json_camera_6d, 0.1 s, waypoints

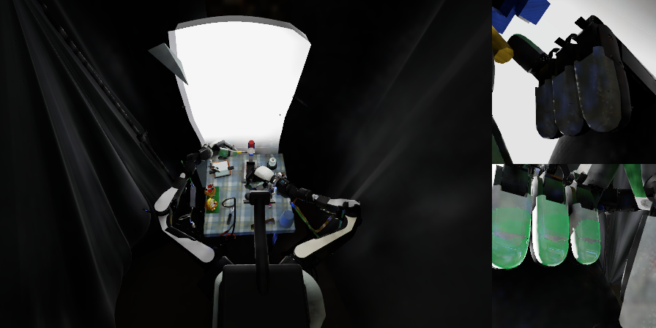R 15 122 1219, -87 50 1, 48 84 -27, 18, tips 50 99 67, 59 64 77, 27 85 -5, 45 78 -12, 57 80 -32. L -55 -64 1245, 97 -20 -14, 4 -46 89, 12, tips 38 -92 71, 40 -58 76, 18 -76 6, 34 -76 -8, 49 -75 -21. Camera 1256, 0 -55 -84
{"right": {"position": [0.015, 0.122, 1.219], "rotation": [0.141, 0.235, 0.962, 0.476, 0.836, -0.274], "gripper": 0.018, "thumb": [0.050, 0.099, 0.067], "index": [0.059, 0.064, 0.077], "middle": [0.027, 0.085, -0.005], "ring": [0.045, 0.078, -0.012], "little": [0.057, 0.080, -0.032]}, "left": {"position": [-0.055, -0.064, 1.245], "rotation": [0.244, 0.867, 0.435, 0.036, -0.456, 0.889], "gripper": 0.012, "thumb": [0.038, -0.092, 0.071], "index": [0.040, -0.058, 0.076], "middle": [0.018, -0.076, 0.006], "ring": [0.034, -0.076, -0.008], "little": [0.049, -0.075, -0.021]}}

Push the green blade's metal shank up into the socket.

{"right": {"position": [0.016, 0.101, 1.222], "rotation": [0.112, 0.294, 0.949, 0.404, 0.859, -0.314], "gripper": 0.000, "thumb": [0.050, 0.099, 0.067], "index": [0.059, 0.064, 0.077], "middle": [0.027, 0.085, -0.005], "ring": [0.045, 0.078, -0.012], "little": [0.057, 0.080, -0.032]}, "left": {"position": [-0.054, -0.064, 1.245], "rotation": [0.235, 0.870, 0.434, 0.034, -0.453, 0.891], "gripper": 0.000, "thumb": [0.038, -0.093, 0.071], "index": [0.040, -0.057, 0.076], "middle": [0.018, -0.076, 0.006], "ring": [0.034, -0.076, -0.008], "little": [0.048, -0.075, -0.021]}}
